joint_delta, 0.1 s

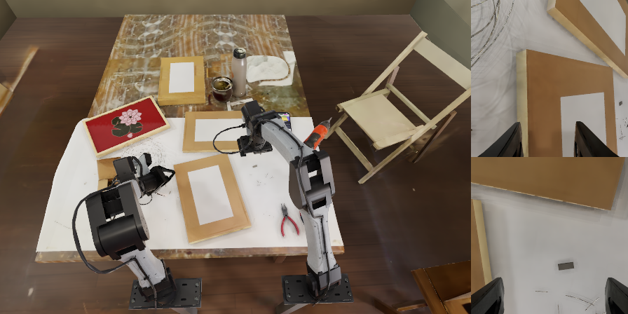R joints 21 128 111 -58 1 9, 467 -55 90, 25 8 -97, 21 -98 -2, 71. L joints 21 100 46 -2 43 -19, 383 255 65, 63 -49 -60, 16 -67 72, 37. Camera -128 40 929, 56 -3 -83, -3 -100 2

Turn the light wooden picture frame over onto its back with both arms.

R505513493495485486499 L502506492507528477499
